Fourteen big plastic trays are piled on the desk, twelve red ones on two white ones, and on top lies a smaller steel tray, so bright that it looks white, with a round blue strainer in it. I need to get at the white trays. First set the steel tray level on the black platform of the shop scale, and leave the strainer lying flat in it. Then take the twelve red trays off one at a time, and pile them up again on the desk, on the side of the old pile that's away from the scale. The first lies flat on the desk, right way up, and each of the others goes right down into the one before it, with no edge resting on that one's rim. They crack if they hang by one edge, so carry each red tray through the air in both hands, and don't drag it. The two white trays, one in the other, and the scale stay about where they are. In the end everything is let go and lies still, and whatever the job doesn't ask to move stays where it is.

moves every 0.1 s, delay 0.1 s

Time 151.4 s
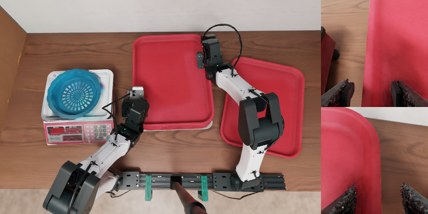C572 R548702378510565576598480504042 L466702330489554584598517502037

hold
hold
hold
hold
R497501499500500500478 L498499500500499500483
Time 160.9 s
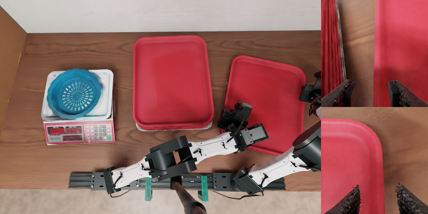C572 R657706336528568568596486474034 L567708316507557582593526474032

R495442512504497494500 L501431506503499489500
R488453513504497494500 L494441507503499489500
R476466515503497495500 L482458508503498491500
R465473520503496496500 L470473508502498494500
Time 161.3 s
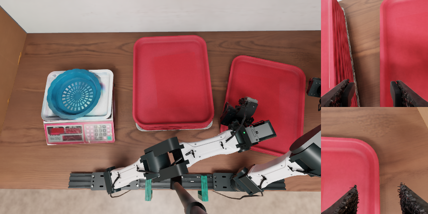C572 R656694338528568568596484476037 L566694316510555583594521474036

R459478519503497497500 L462484511501497497500
R457485515503498499500 L459487513501496498500
R459489514 L460486513501496497500
R460490513502500499500 L462485511501497496500
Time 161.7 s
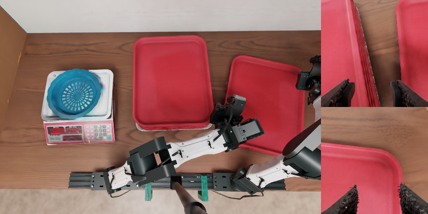C572 R642691344526566570597482482037 L554692317508555583595521478036

R460489514502500499500 L462485511501497496500
R460488514503500499500 L462487511501497497500
R461488513503500500500 L463488511501498497500
R460488513503500500500 L463489510501498498500
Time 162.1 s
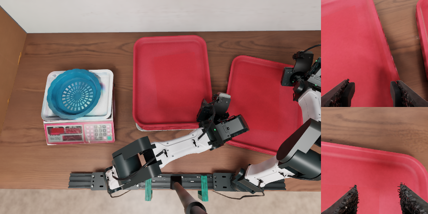C572 R628692349523567571597481486037 L541691319505554584596519482036

R460488513503500500500 L462489510500498498500
R460488513503501500500 L463490509500498498500
R461489513503501500500 L463490510501498497500
R461489513503501500500 L463491509501498497500
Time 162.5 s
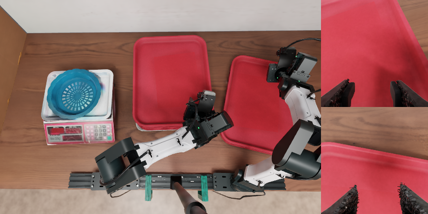C572 R614692354520567571598481490037 L528691321502554584597519485036

R462489512503501500500 L463492509500498498500
R461489513504501500500 L463492509
R461489513504501500500 L463492509501498498500
R462490513503501500500 L463493508
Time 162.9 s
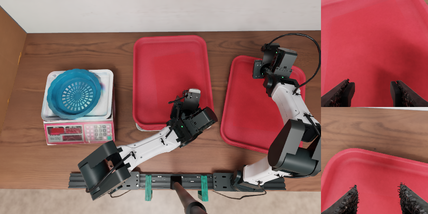C572 R600692359518567572598481493037 L515691323499554584598519489036

R462492513503501500505 L464493508501499499500
R462492515503501500505 L463494508500499499500
R462492517503501500500 L464494508500499499500
R462492520502501501500 L465494508500499498500
